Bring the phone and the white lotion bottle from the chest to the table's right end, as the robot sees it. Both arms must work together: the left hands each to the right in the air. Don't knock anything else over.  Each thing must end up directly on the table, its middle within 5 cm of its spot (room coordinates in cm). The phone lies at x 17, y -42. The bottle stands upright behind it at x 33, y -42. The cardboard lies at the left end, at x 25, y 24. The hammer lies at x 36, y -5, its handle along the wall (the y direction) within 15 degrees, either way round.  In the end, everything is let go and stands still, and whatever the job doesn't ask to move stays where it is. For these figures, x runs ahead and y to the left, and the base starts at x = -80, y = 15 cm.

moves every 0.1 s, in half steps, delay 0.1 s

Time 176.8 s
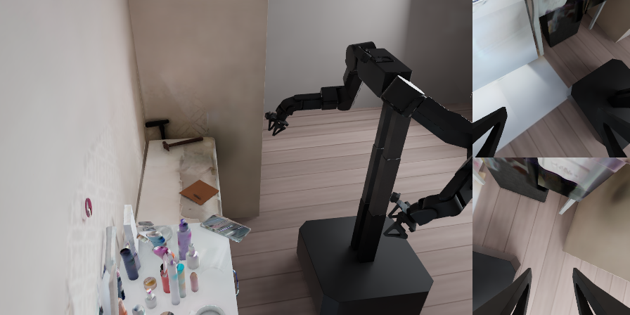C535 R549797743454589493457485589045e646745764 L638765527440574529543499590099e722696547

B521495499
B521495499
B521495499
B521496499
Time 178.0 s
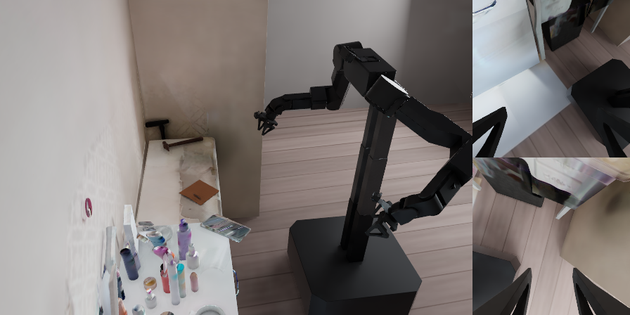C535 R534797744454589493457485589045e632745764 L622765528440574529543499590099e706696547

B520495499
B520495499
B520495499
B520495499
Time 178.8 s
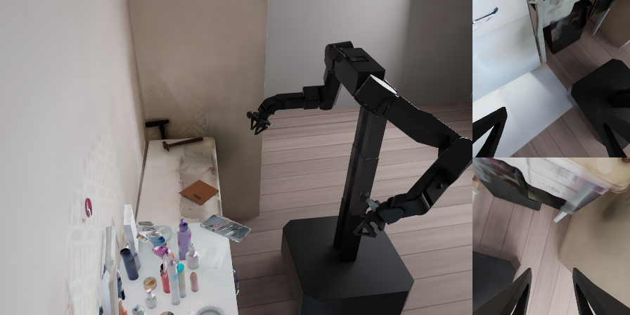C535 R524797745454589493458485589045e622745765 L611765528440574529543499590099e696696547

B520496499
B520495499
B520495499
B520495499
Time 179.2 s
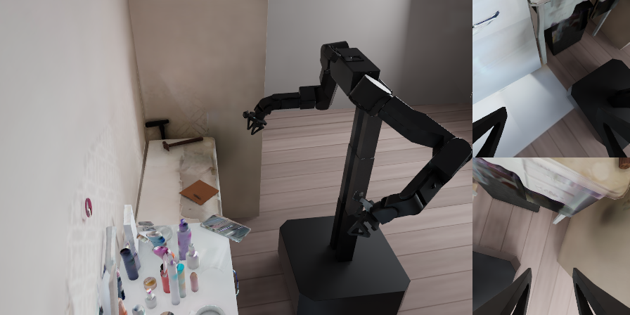C535 R519797746454589493458485589045e617745765 L606765528440574530543499590099e691696548

B521495498
B521495499
B521495499
B521495499
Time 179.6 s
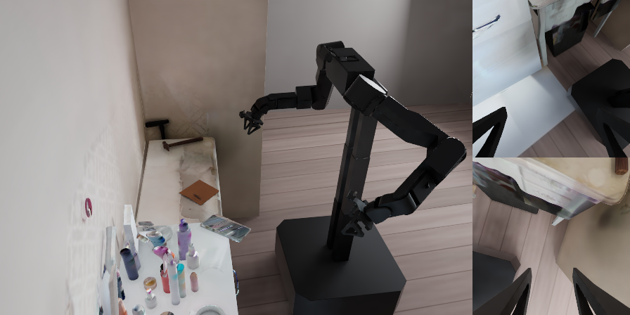C535 R514797746454589493458485590045e613745766 L601765529440574530544499590099e686696548

B520495499
B520495499
B520495499
B520495499
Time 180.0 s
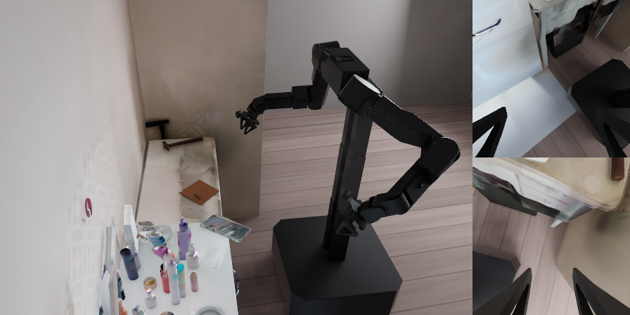C535 R510797747454589493458485590045e608745766 L596765529440574530544499590099e680696548

B521496499
B521496499
B521496499
B521495498
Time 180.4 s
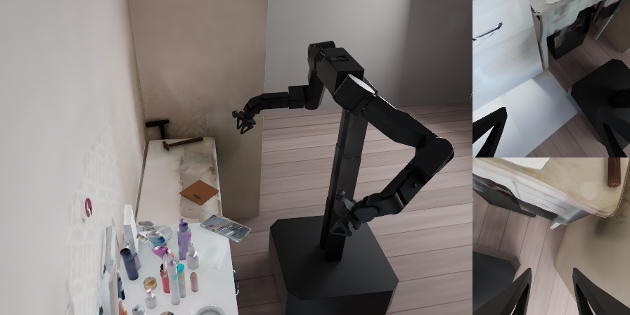C535 R505797747454589493458485590045e603745766 L591765529440574530544499590099e675696548

B520495498
B520495499
B520495499
B520495499
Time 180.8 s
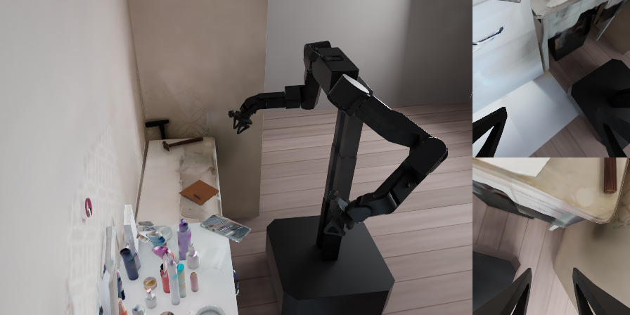C535 R500797748454589493458485590045e598745767 L585765530440574530544499590099e670696548

B521495499
B521495499
B521495499
B521495499
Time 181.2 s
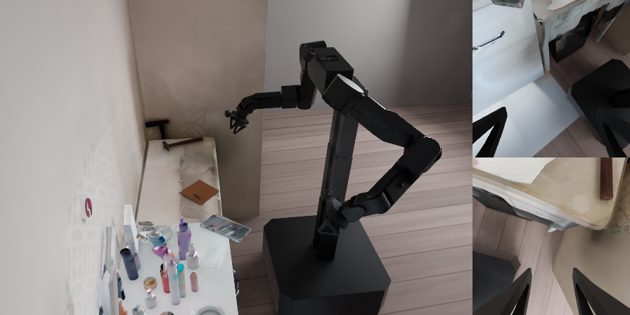C535 R495797748454589493459485590045e593745767 L580765530440574530544499590099e665696549

B521495499
B520495499
B520496499
B520496499
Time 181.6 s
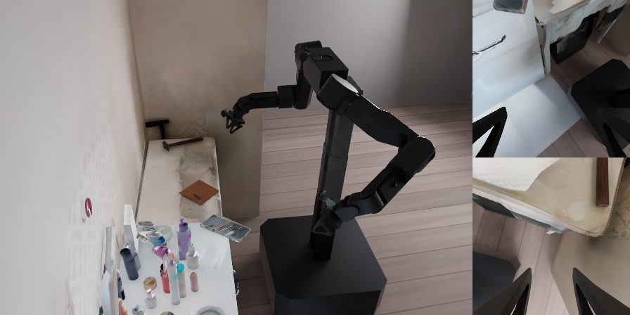C535 R490797749454589494459485590045e588745767 L575765531440574530544499590099e660696549

B520496499
B521495499
B521495499
B521495498
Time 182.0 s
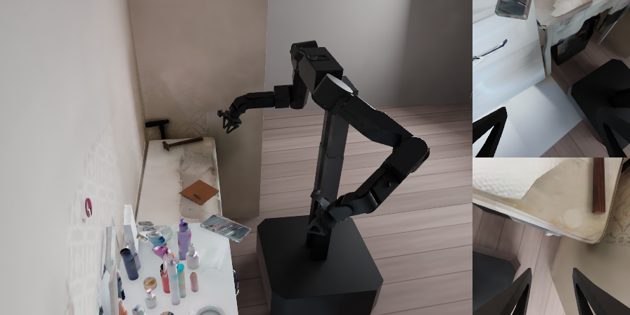C535 R485797749454589494459485590045e583745768 L570765531440574530545499590099e655696549

B521495499
B520495498
B520495499
B520495499
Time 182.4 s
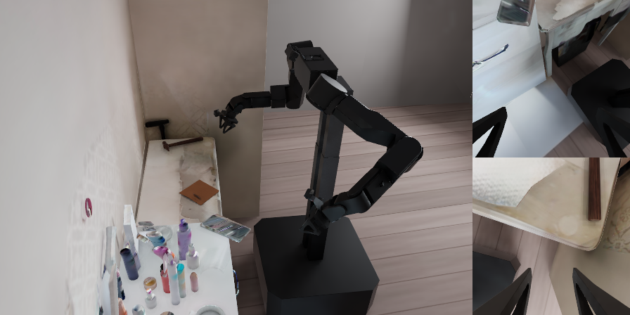C535 R480797750454589494459485590045e579745768 L564765531440574530545499589099e649696549

B520495499
B521495499
B521495499
B521495499
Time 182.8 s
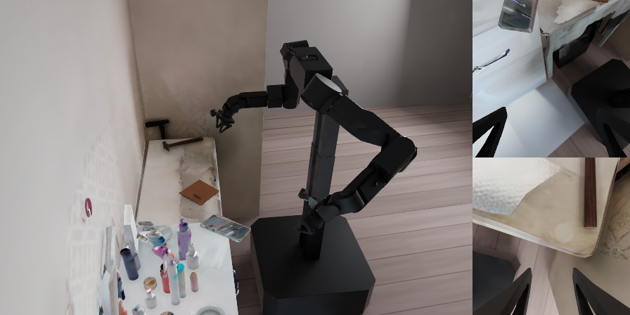C535 R476797750454589494459485590045e574745769 L559765532440574530545499589099e644696550

B521496499
B520496499
B520496499
B520495499
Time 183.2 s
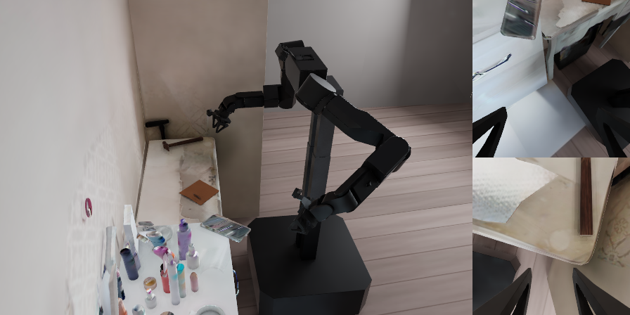C535 R471797751454589494459485590045e569745769 L554765532440574531545499589099e639696550

B520495499
B521495498
B521495499
B521495499
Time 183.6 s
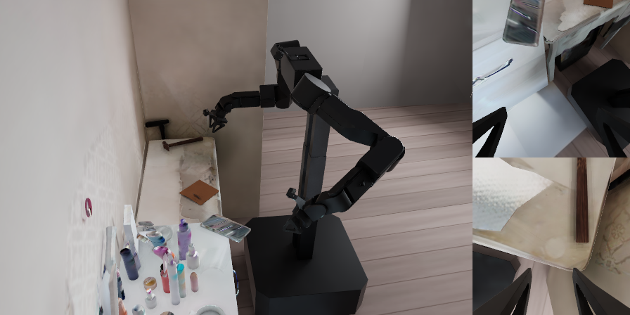C535 R466797751454589494459485590045e564745769 L549765533440574531545499589099e634696550

B521495499
B520495499
B520495499
B520495499
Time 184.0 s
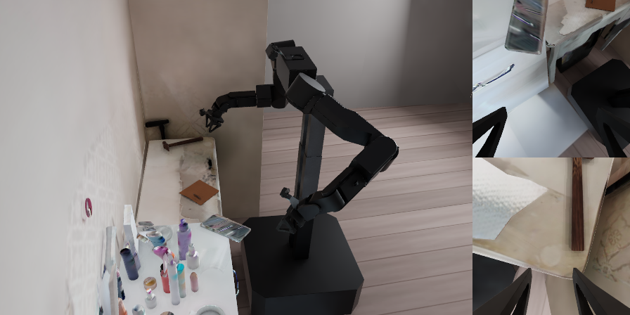C535 R461797752454589494460485590045e559745770 L544765533440574531545499589099e628696550

B520495499
B521496498
B521496499
B521496499
